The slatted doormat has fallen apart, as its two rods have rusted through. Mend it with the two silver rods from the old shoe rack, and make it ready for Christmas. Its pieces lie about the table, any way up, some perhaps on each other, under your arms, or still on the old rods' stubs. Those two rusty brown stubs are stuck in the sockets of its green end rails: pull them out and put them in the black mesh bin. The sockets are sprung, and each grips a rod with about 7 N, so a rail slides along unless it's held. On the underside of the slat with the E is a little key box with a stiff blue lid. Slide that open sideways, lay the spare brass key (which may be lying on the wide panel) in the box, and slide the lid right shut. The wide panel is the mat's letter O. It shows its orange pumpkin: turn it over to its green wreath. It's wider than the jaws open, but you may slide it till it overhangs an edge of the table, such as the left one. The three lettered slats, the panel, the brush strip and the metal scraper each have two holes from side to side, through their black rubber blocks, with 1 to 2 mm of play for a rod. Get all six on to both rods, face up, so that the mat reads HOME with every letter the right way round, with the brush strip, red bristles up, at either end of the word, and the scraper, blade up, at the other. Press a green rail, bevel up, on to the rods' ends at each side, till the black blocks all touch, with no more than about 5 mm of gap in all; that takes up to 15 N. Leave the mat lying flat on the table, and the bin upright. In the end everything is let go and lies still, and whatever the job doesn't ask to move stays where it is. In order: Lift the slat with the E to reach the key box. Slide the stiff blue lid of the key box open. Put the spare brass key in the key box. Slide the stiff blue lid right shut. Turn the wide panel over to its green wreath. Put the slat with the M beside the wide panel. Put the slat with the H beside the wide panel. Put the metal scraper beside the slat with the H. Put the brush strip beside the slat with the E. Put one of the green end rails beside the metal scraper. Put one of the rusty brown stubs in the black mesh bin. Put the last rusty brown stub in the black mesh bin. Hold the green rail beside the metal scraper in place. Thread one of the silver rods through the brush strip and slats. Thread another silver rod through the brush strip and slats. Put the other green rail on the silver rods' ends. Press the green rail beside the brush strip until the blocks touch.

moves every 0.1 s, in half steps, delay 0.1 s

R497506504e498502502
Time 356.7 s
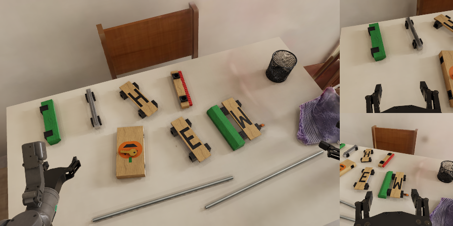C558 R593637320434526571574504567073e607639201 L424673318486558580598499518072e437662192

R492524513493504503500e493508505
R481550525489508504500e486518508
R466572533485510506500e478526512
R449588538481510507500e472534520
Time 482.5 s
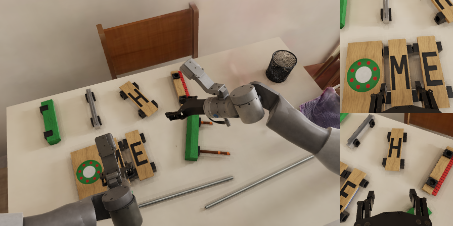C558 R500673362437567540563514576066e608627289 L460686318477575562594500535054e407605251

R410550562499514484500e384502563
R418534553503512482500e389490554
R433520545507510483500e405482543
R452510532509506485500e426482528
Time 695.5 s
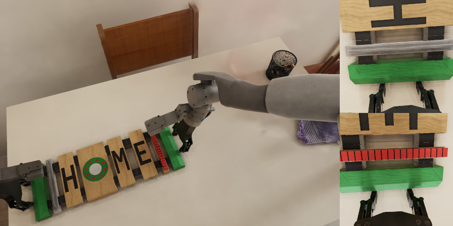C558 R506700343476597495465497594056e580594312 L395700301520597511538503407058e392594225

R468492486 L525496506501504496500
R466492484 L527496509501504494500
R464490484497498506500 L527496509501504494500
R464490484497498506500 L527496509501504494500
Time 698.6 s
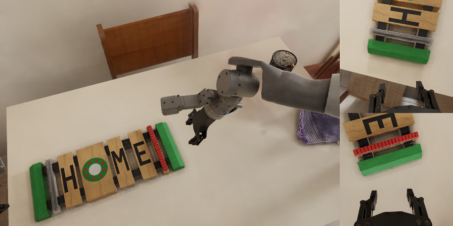C558 R514675340465594504492493599057e604586302 L390674293523594525560507420059e389589201

R505478497501508504500 L499484494502494498500
R498490500 L501496496
hold
hold
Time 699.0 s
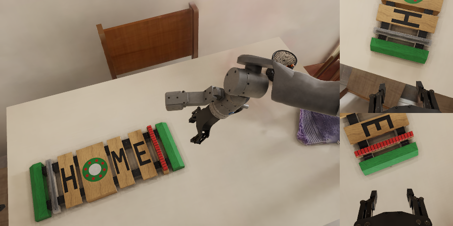C558 R515671339463593506497492600057e608585300 L389671292523593528563508423059e389590197

hold
hold
hold
hold
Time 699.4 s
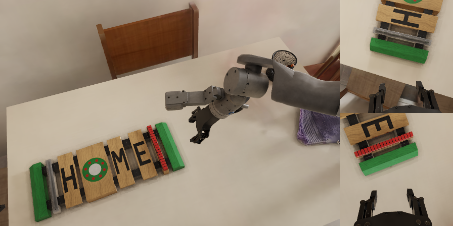C558 R515671339463593506497492600057e608585300 L389671292523593528563508423059e389590197

hold
hold
hold
hold
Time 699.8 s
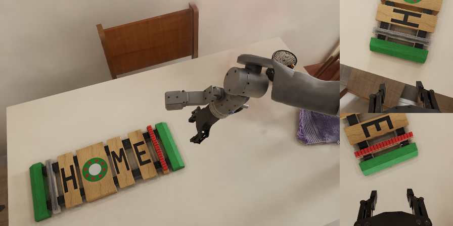C558 R515671339463593506497492600057e608585300 L390671292523593528563508423059e389590197

hold
hold
hold
hold
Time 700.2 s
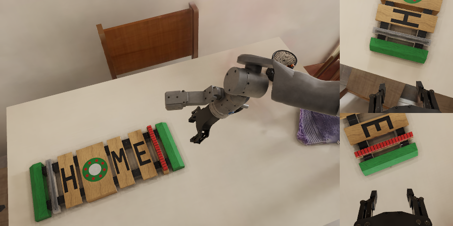C558 R515671339463593506497492600057e608585300 L390671292523593528563508423059e389590197

done
